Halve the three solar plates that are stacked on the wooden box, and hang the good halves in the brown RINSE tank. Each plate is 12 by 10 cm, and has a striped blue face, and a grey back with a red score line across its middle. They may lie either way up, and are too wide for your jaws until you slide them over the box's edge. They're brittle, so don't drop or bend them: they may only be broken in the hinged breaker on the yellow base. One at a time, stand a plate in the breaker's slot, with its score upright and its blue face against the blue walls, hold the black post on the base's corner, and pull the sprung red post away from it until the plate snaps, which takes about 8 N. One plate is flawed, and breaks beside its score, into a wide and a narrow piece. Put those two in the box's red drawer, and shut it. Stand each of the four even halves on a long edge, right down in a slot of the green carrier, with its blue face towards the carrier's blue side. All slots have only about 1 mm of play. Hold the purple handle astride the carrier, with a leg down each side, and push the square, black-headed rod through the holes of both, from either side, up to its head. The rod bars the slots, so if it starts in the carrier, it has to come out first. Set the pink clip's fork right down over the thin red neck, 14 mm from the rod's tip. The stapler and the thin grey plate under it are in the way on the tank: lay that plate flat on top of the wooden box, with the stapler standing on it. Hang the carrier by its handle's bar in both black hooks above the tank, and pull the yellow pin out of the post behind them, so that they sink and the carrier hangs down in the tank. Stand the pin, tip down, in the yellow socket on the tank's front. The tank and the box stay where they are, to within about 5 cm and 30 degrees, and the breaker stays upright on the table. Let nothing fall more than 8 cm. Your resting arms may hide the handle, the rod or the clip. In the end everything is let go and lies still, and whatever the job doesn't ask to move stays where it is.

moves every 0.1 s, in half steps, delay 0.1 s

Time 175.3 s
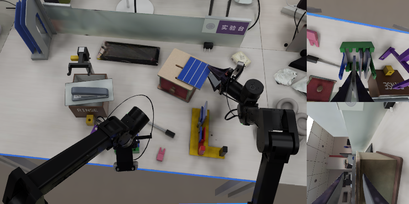C564 R552708390430498571497600500040 L475717320499597526400501492005

L503504495
L503504495
L502504496
L502506496
L503506495
L503504495
L502504496
L502506496
L503504495
L505506491493504501496
L504506489487504500496
L504510489488504500496
L505512491492504498496
L504510493
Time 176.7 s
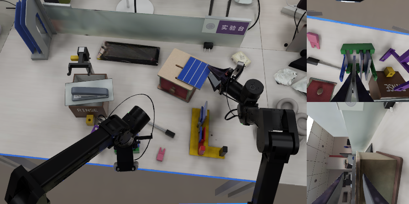C564 R552708390430498571497600500040 L475717319499597522400500493005

L504506493
L503504495
L503506495
L503504495
L504504493
L504506493
L504504493
L504504493
L504504493
L504504493
L504504493
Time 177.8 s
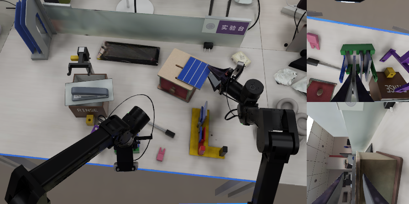C564 R552708390430498571497600500040 L475718319499598522400500494005

L502504496
L499504497
hold
hold
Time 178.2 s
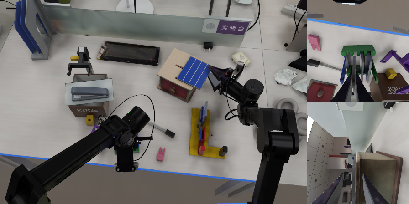C564 R552708390430498571497600500040 L476718319500598521400501494005

hold
L498504499502498501496
L497506501506498501496
L498506504506498501496
L500502504
L502500505
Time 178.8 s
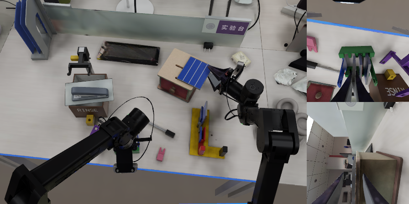C564 R552708390430498571497600500040 L474720319498598522400500494005

L501498503
L501496503
L501496503
L501496503
L501496503
L501496503
L501496503
hold
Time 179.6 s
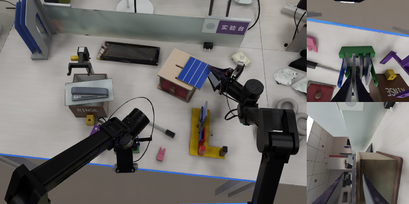C564 R552708390430498571497600500040 L475720319498598522400500494005

hold
L503492504
L505488503
L502494501
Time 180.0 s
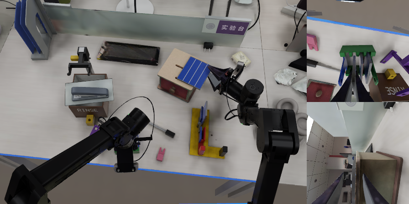C564 R552708390430498571497600500040 L475719319499597523400501493005

L499504497
L496508498
L496506498
L498504499
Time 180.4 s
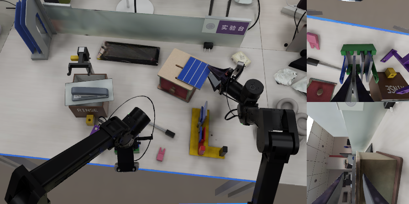C564 R552708390430498571497600500040 L475719320499597523400501493005

L498504499
L498504499
L498504499
L498504499
L501504498
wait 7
L498510499
L498520499
L500524500
